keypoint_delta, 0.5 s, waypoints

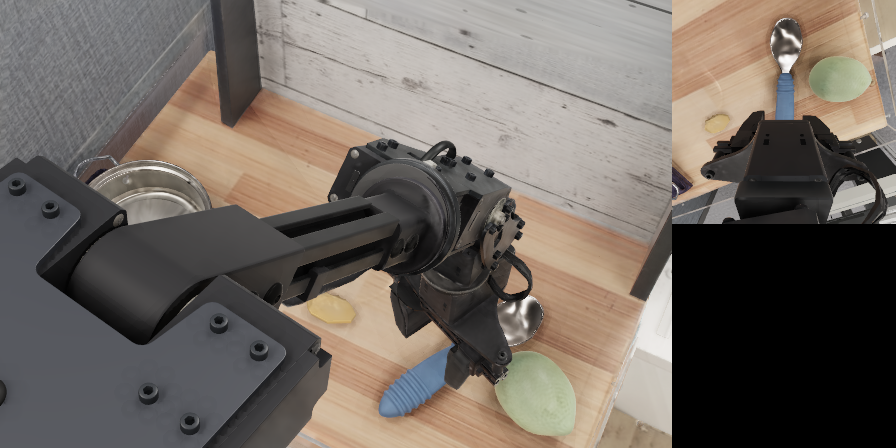R 65 551 282, 2 100 1, 61 0 -79, 40. Camera 606, 0 83 56, 100 0 0

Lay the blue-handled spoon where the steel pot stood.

R495538497503500493498499500
